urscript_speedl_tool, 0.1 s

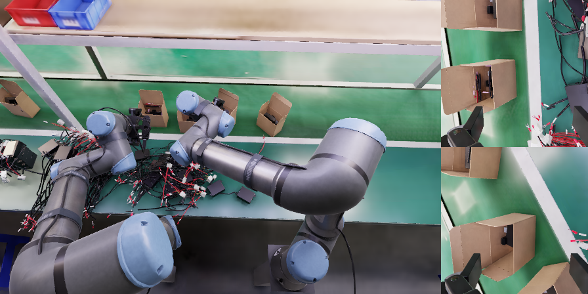R -5 791 657, 32 82 47, -46 57 -68, 88. L -326 777 589, 6 82 57, -9 57 -81, 88. Camera 1015, 1 84 54, 100 -1 0

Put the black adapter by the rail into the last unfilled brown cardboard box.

halt
